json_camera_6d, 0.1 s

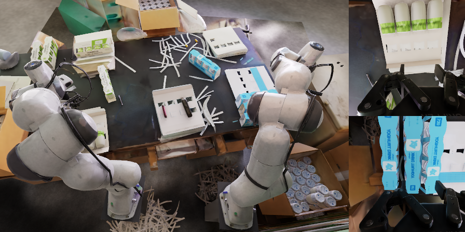R 619 -152 1168, -4 47 88, -16 -87 46, 63. L -567 -34 1069, -1 50 87, -99 12 -8, 65. Camera 1151, 2 -50 -87
{"right": {"position": [0.619, -0.152, 1.168], "rotation": [-0.987, 0.123, -0.107, -0.159, -0.872, 0.462], "gripper": 0.063}, "left": {"position": [-0.567, -0.034, 1.069], "rotation": [0.141, 0.860, -0.491, -0.990, 0.115, -0.083], "gripper": 0.065}}

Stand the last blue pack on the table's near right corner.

{"right": {"position": [0.614, -0.141, 1.167], "rotation": [-0.985, 0.143, -0.101, -0.175, -0.855, 0.488], "gripper": 0.063}, "left": {"position": [-0.567, -0.034, 1.069], "rotation": [0.142, 0.860, -0.490, -0.990, 0.117, -0.082], "gripper": 0.065}}
